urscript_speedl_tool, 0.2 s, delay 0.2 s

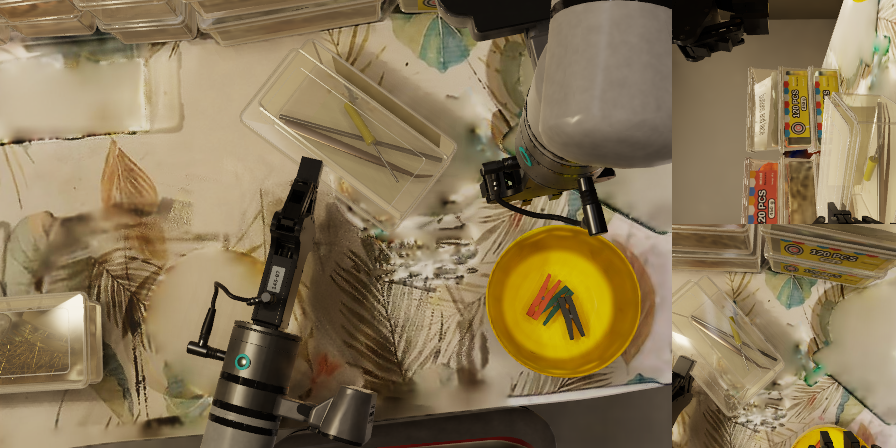R 81 718 137, 1 100 0, 98 0 19, 17. L -99 788 169, 25 0 97, 0 100 0, 2. Camera 856, -10 98 15, 100 10 0

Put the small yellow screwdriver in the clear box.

speedl(in_tool([0.000, 0.000, 0.000, 0.00, 0.00, 0.00]), a=5) # right
rq_move(192) # right
speedl(in_tool([0.002, 0.009, 0.000, 0.00, 0.00, 0.00]), a=5) # left
rq_move(255) # left
